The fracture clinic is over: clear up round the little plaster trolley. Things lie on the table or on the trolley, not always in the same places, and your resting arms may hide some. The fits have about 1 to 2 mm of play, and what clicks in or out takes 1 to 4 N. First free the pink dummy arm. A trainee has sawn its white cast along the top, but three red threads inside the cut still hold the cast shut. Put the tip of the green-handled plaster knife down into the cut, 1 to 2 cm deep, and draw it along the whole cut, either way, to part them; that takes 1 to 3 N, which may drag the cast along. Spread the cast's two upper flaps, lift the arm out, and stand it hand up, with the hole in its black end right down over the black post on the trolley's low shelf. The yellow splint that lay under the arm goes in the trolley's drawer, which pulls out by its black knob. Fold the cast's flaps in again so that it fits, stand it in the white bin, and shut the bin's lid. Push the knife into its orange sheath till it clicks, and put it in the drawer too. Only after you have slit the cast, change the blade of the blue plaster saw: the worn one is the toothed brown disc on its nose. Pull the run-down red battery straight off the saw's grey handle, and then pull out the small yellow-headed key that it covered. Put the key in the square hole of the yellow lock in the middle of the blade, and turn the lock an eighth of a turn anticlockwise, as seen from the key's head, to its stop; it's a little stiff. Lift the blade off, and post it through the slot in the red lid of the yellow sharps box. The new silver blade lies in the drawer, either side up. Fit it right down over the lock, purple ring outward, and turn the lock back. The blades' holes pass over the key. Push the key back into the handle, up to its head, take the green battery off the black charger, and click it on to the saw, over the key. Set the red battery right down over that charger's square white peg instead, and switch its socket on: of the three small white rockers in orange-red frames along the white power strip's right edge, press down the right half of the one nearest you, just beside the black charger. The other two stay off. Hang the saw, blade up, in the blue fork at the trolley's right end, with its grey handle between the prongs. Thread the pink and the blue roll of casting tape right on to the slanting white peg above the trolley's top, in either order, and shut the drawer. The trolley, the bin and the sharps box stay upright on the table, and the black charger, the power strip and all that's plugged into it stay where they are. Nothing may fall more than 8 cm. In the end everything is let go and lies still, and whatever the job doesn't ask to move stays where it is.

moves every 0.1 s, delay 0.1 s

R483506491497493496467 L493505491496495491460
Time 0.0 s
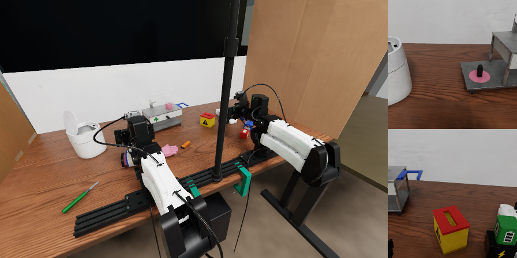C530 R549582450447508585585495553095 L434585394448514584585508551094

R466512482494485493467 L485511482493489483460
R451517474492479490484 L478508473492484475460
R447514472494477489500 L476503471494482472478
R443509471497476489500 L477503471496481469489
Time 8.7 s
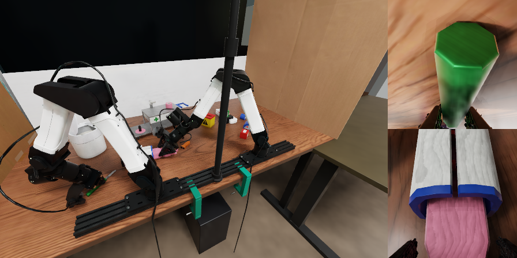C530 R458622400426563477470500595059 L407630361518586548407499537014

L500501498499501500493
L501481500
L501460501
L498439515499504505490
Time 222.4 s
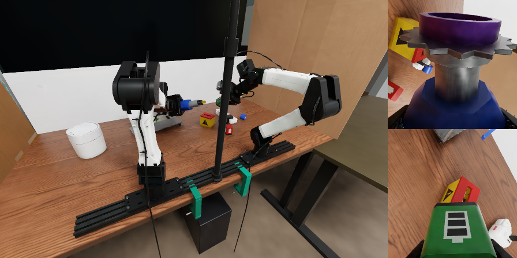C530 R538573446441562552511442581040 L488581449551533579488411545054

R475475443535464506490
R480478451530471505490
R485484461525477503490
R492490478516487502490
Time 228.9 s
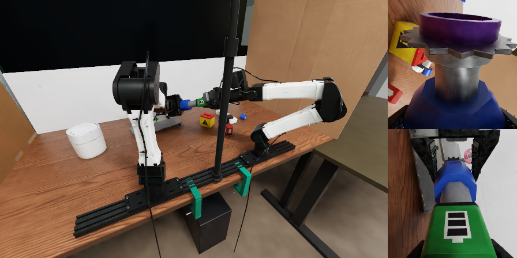C530 R512570434417533544489411545040 L486581449549534580488411545054

R494501501 L504499499
R496500500 L506499498
R498500499 L508499498500503499490
R498500499 L508499497500503499490
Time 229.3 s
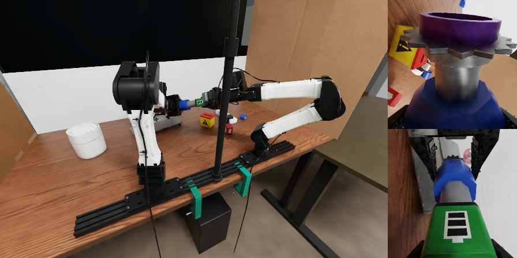C530 R511570434417533544489411544040 L485582450548534581488411544054

R498500499 L508499497500503499490
R498500499 L508499497500503499490
R498500499 L508499497500503499490
R498500499 L508499497500503499490
R498500499499499501523 L508499497500503499490
R498500499499499501523 L508499497500503499490
R499500498499499500516 L506499498
R499499498 L496499501
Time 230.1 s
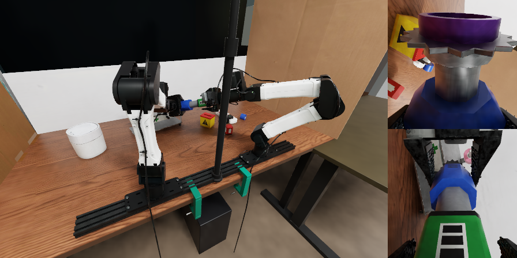C530 R511571435417533544488411545061 L489581448553533578489411545054

R500499498 L492500503500496501490
R500499498 L492500503500497501490
R517492491 L494500502500497501490
R535486483 L494500502500497501490
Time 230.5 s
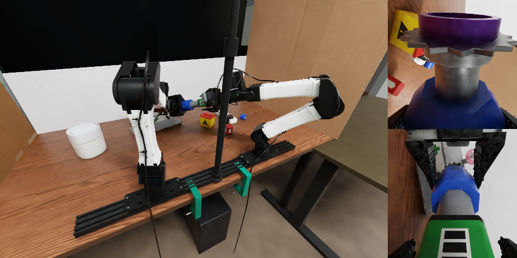C530 R511572434417535543487412546062 L490581448553533578489411545054

R543477488492507501500 L494500502
R542475500483515500500 L495500502
R532477513476522500500 L496499501
R524481520472527501500 L498499501
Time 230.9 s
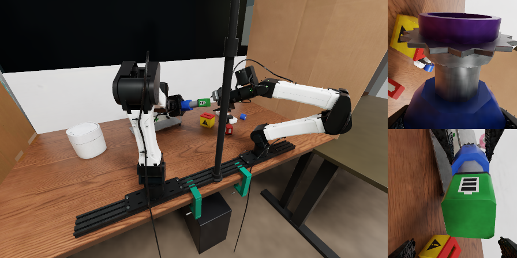C530 R525569430423546544486420559062 L488581449551534579489411545054

R520491524470529501500
R520499525469532500500
R521503524470534501500
R520504524472535501500
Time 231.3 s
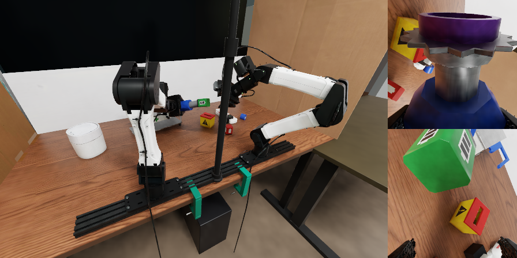C530 R533570436440566545504446584062 L488582449551534579489411545054

R521508525474537500500
R522511526475538499500
R524515526476539499500
R524518527478540498500
